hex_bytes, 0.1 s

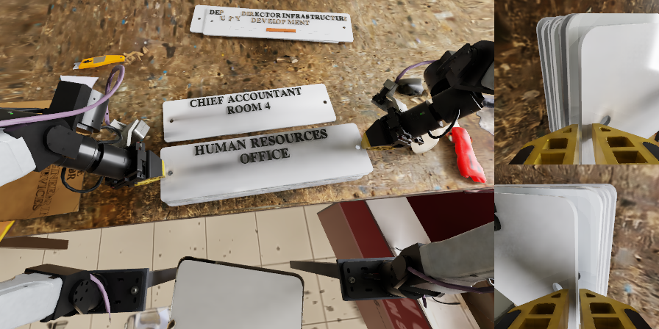R 284 477 238, -55 83 -9, 82 56 11, 7. L -180 484 166, 54 84 6, 82 -54 16, 9. Camera 554, 2 93 36, 100 -2 0

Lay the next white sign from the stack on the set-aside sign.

80B7FF7FB800800800EEF8008027FC7FF809801EC0
